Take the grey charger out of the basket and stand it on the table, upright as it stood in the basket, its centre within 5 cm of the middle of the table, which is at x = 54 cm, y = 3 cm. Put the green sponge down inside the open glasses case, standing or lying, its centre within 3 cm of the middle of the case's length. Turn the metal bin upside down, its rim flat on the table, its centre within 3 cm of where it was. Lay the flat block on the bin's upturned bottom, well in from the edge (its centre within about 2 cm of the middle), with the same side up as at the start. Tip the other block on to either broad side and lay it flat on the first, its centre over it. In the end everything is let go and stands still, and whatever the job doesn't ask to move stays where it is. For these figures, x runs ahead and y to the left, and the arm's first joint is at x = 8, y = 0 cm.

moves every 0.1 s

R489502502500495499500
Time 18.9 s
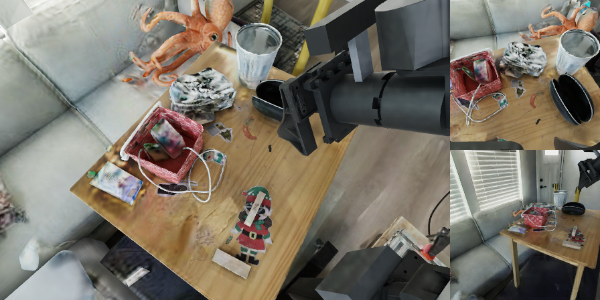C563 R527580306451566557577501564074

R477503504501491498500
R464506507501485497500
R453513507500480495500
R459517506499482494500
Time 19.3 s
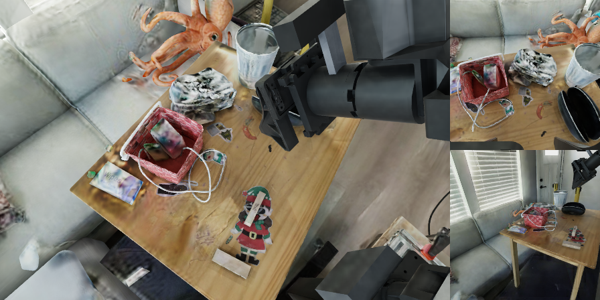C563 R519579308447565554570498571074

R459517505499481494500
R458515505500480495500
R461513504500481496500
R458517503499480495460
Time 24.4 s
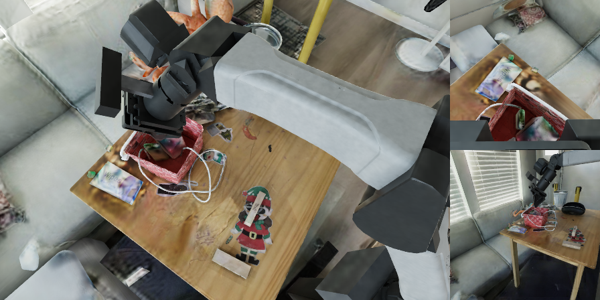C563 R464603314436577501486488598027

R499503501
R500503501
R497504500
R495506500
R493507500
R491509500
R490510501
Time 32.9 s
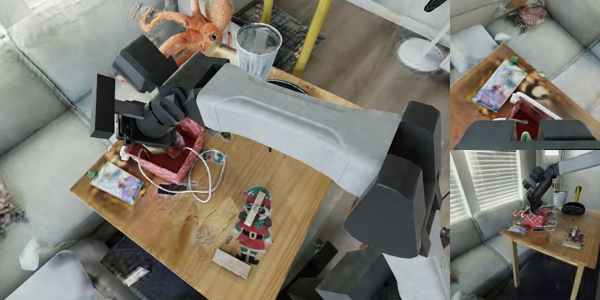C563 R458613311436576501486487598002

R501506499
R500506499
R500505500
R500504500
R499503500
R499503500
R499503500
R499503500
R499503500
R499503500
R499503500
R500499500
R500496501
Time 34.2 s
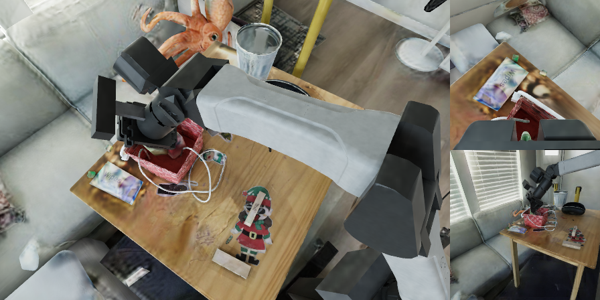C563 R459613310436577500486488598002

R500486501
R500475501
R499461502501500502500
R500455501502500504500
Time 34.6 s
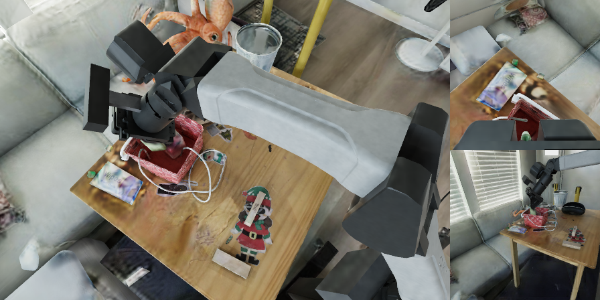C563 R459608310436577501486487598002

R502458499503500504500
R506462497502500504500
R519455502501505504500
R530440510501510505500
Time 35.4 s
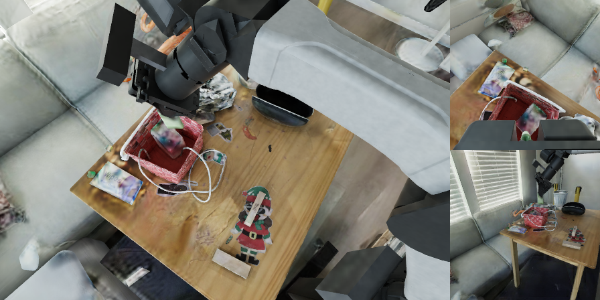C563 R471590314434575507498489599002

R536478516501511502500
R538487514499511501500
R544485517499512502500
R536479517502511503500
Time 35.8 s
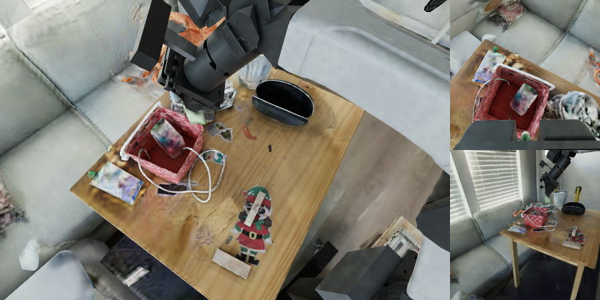C563 R482591318437577511508493599002

R537473520503511505500
R537473518503511505500
R541476518503512505500
R533479516503510505500
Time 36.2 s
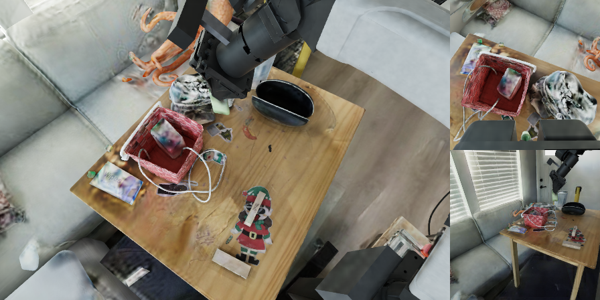C563 R495589325440578517521495598002

R533480518503510505500
R533480519504510505500
R538482520503511505500
R532480517504509505500
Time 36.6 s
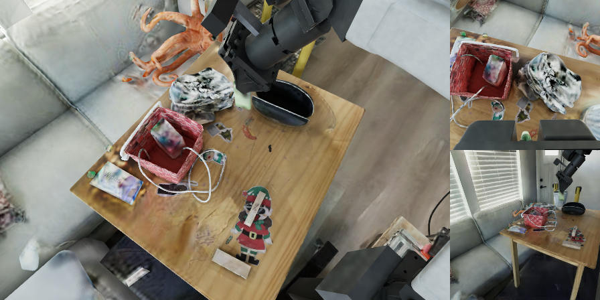C563 R507590330443579521531497595002

R531480517504509506500
R532482516504509506500
R536484517504510505500
R530483517504509506500
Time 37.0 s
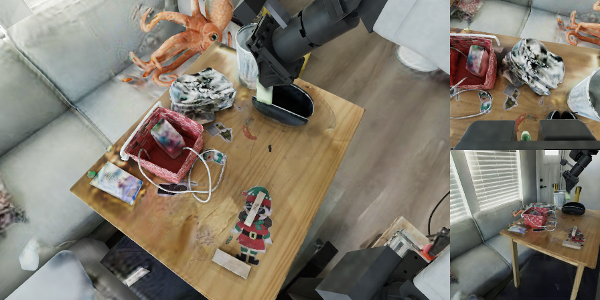C563 R518592335446580526541499591002

R530484518505509506500
R530486518505509506500
R532487518505510505500
R524484516506508505500
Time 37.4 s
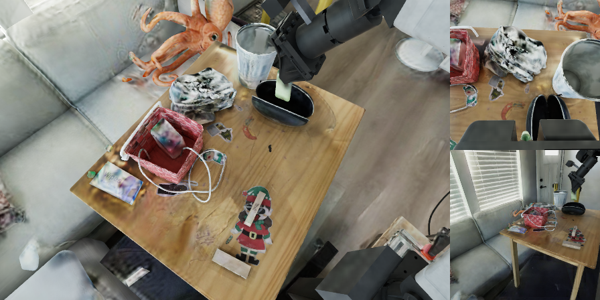C563 R527594339449581528549500587002

R520485515506506505500
R516487513506505505500
R515489513506505505500
R514488512506505505500
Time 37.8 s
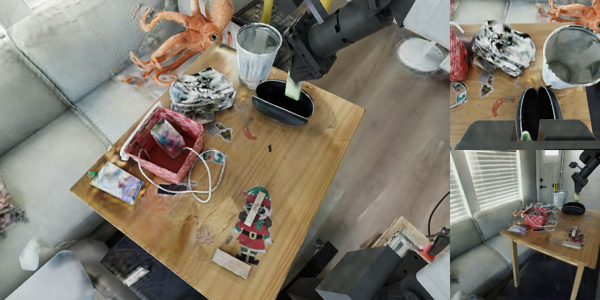C563 R534596342451582531555502583002

R510488511507504505500
R507488510507504505500
R505488510507503505500
R505486510507503505500
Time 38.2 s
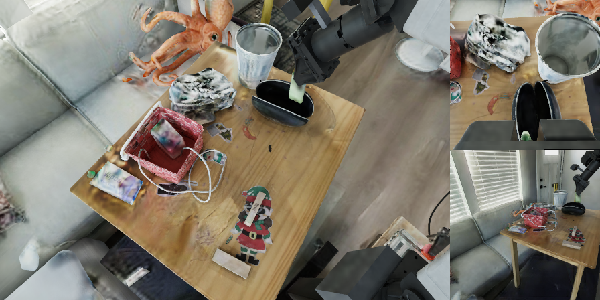C563 R536599343452582531558503582002

R504483511508503505500
R503485509508502505500
R502487508508502504500
R501487508508502504500
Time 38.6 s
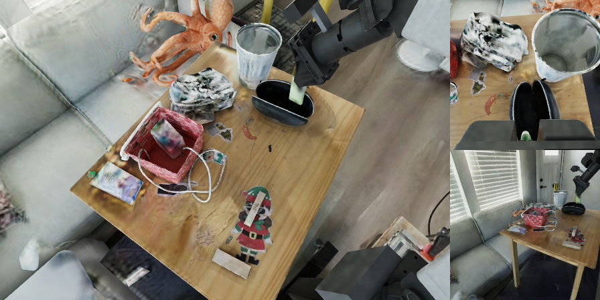C563 R537602343452582532559503581002

R501483509508502504500
R501479509509502504500
R501478509509501504500
R501478509508501504500
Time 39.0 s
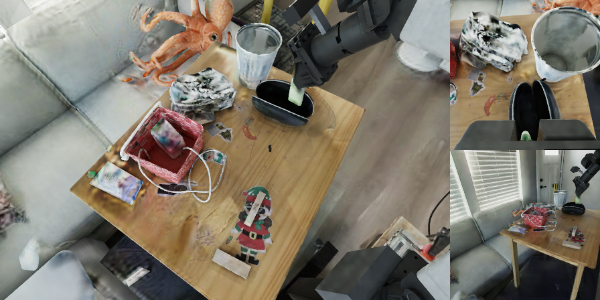C563 R537602343452582532559503581002

R502479508508501504500
R502479508508501504500
R501481507507501504500
R500486505505501503500
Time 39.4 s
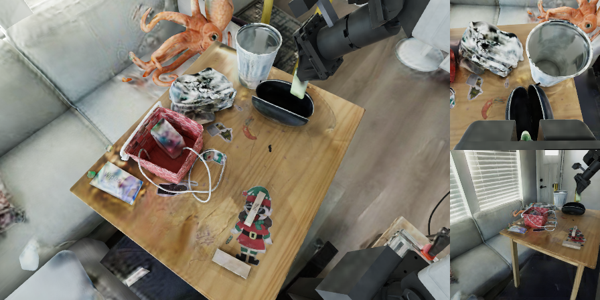C563 R538597345450578538560499580002

R498495502
R498503500
R499505499
R500505498
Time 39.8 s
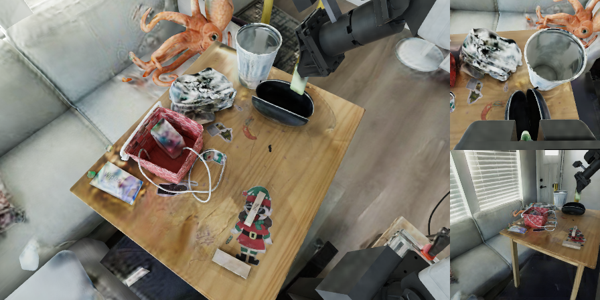C563 R537596346449577539560499580002

R500504498
R500504499
R500503499
R500503499
R500503499
R500503499
R500503499
R500503499
R500503499
R500503499
R500503499
R500503499
R500503499
R500502500
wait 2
R495509505
R491517510
R488530513
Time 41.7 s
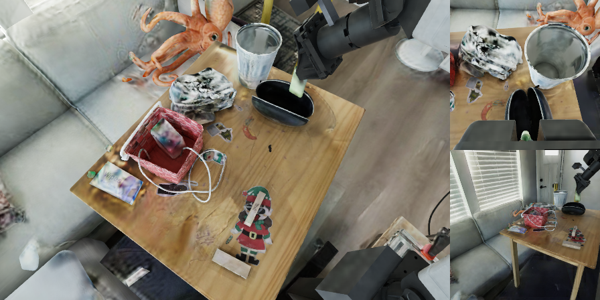C563 R537599346450578538561501579002

R487537516
R488532514
R492526514503501500500
R495518514505501500500
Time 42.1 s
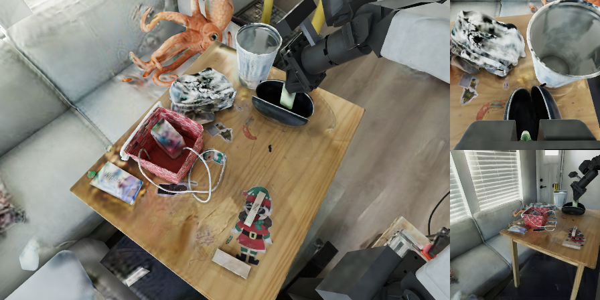C563 R534611347450579534560504580002

R497515513505501500500
R498511511505501500500
R498511510504501499500
R498510510504501499500
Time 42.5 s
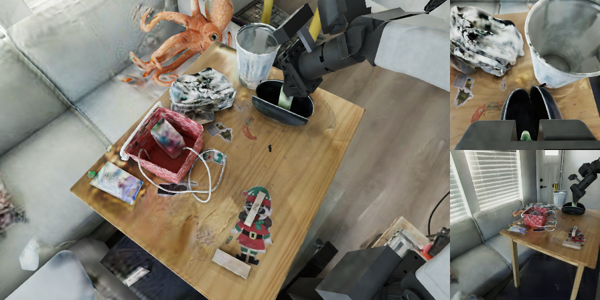C563 R534614347450579535561503580002

R498510510504501499500
R499511508504501499500
R499511507503501499500
R499511508503501499500
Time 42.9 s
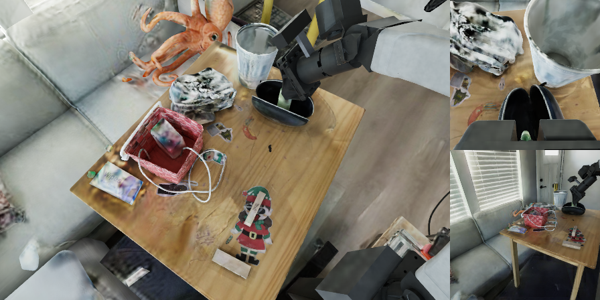C563 R534617348449578536561503579002

R498508509503501499500
R498506508503500499500
R499504507503500499500
R499503506503500499500
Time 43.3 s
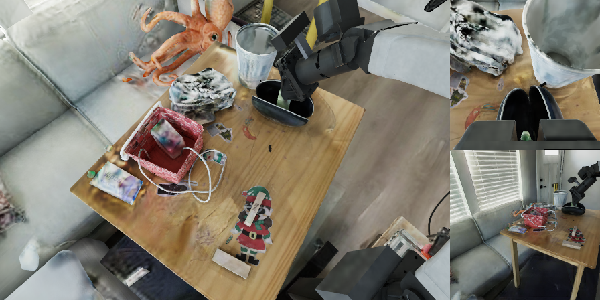C563 R534618348449578536561503579002

R499503506503500499500
R499502506503500499525
R499502505503500499525
R500502504502500499515
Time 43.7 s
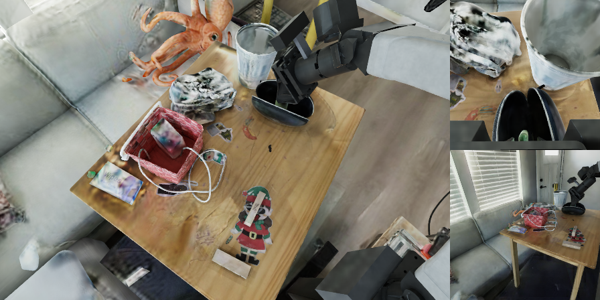C563 R533619349449577538561501579029

R500502502
hold
hold
hold
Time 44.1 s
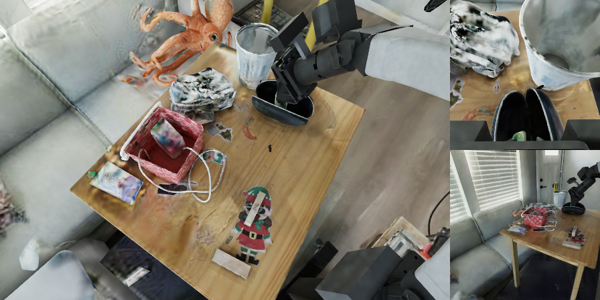C563 R533619350450578538561500579028

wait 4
R500486500
R500473499
R500452507502505503500
R500432514504510507500
R501423529506515510500
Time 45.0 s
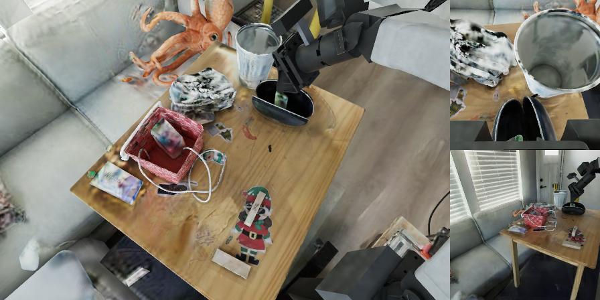C563 R532610353449575542564500577028

R504422537506519513500
R505432546505521514516
R508452551501522514516
R510482542496519511509
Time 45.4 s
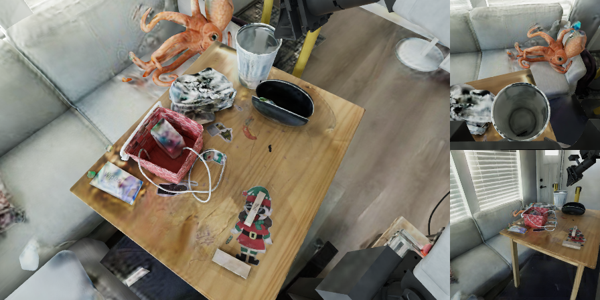C563 R529586371447560560575500566046

R509502528493515508500
R508508515492511506500
R506503509494509505500
R506498508497508504500
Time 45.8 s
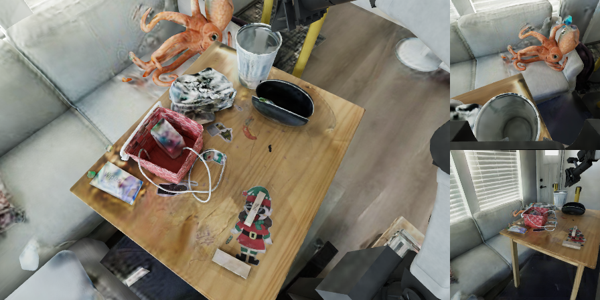C563 R529590378450561562581507559045

R507496507499507504500
R506497508500506504500
R505499510501506504500
R505500509501505503500
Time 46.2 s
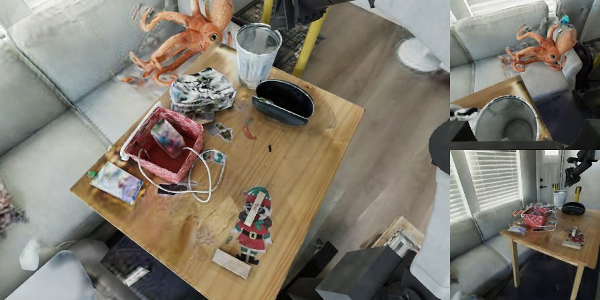C563 R529589379451560563583509556045

R505504508500505503500
R505508506499504502500
R505511505499504502500
R505510505499503502500
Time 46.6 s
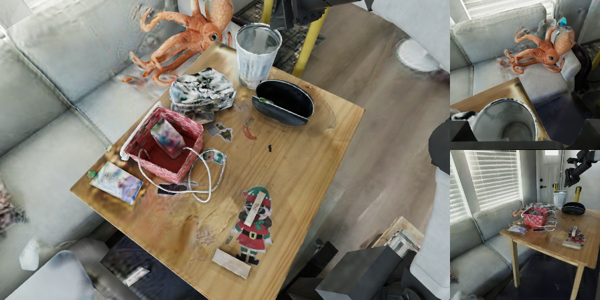C563 R529591380451559564583509554045

R505506504499503502500
R505501504500503502500
R505499504500503502500
R505500503
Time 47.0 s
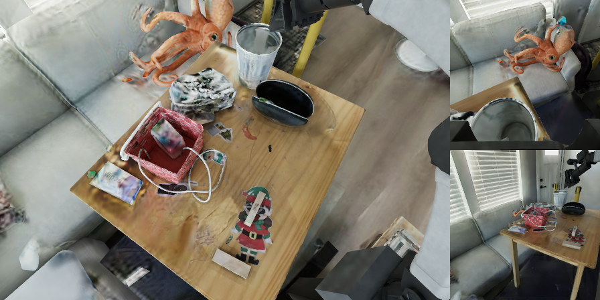C563 R529592380451559565584510554045

R506500502
R506500502
R505501502
R504500501
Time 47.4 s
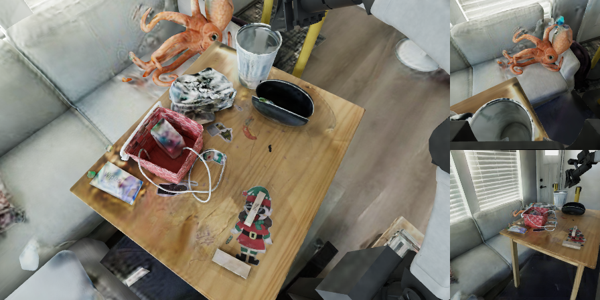C563 R530592381452558565584511552045

hold
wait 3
R496504506
R493508513
R491513517
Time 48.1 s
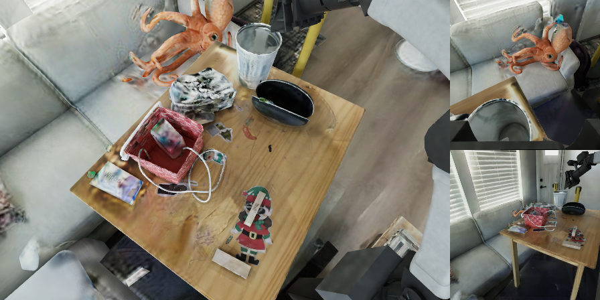C563 R530595383452559565585512552045

R490512517501501500500
R491505511
R492498509503501500500
R492492510505500501500
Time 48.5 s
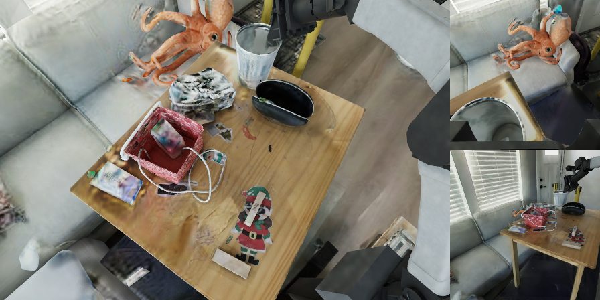C563 R530602385455562564586512549045

R491491509506499501500
R491494508505499501500
R491498507504499501500
R491502505
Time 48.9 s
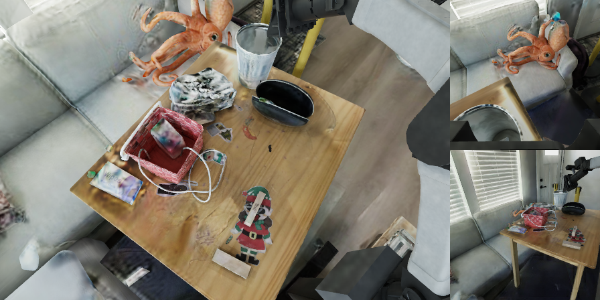C563 R530601387454559567586511549045

R491506503
R491509502
R492509500
R492508499
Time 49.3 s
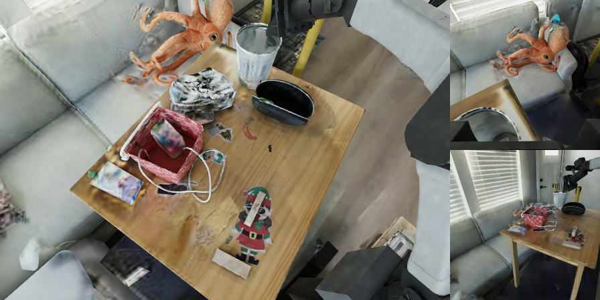C563 R529602388454558567586511549045

R492506499
R492504499
R492503499500499500469
R493503499500499500470
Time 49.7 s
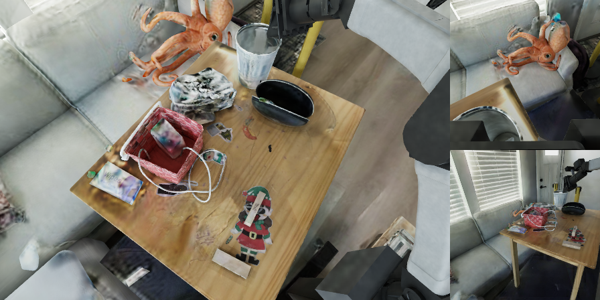C563 R529603388454558567586511550031

R495501499500499500483
hold
R502501500
R502500501
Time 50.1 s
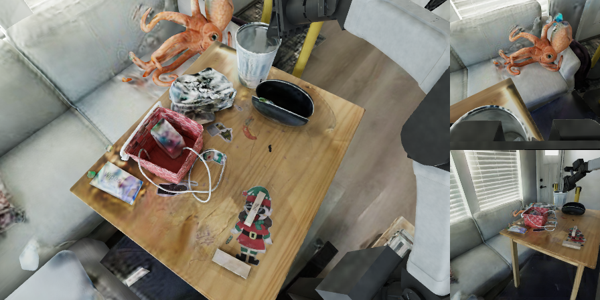C563 R527603388453558567586511551015

R502500501
hold
R501498500500500500486
R501497500500500500486
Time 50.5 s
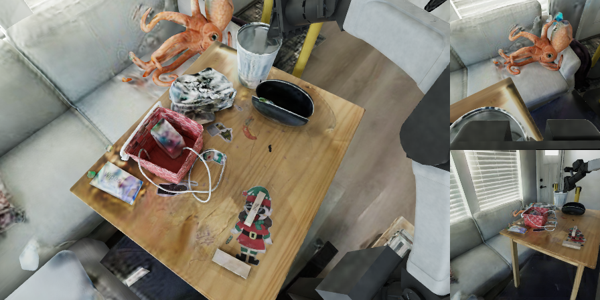C563 R527604388453559566586511551008

R500497499500500500493
R500497499500500500493
R500497499500500500493
R501497500
R500497499
R500497499
R500497499
R501497500
R501497500
R500497500
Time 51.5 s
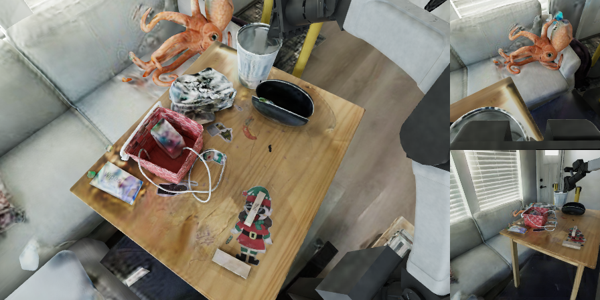C563 R527604387454559566586511550008

R500497500
R499497501
R499497501
R499497501
R500497501
R500497501
R500497501
R499497501
R499497501
R500497501
R500497501
R500497501
R499498501
R500498501
R500498501
R500498501
R499497501
R500498501
R500485501
R500473501
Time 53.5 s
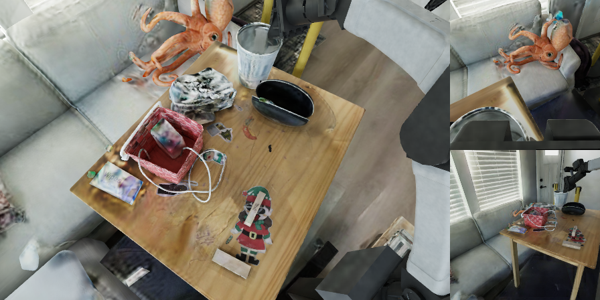C563 R527602388453559566586511550008

R500454499504500497493
R500447497506500493493
R503451488507502486493
R503458480508502481493
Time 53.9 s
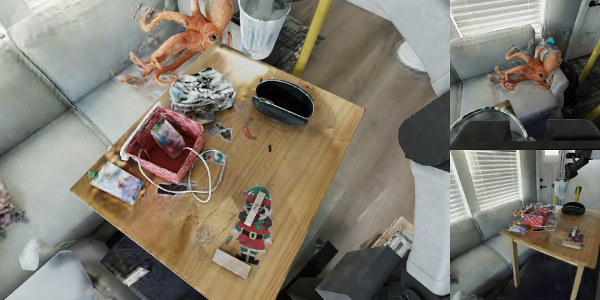C563 R527580390457550575587501550008

R503466468507503477493
R506458458509503476493
R511446448514503476493
R515438443518504476493
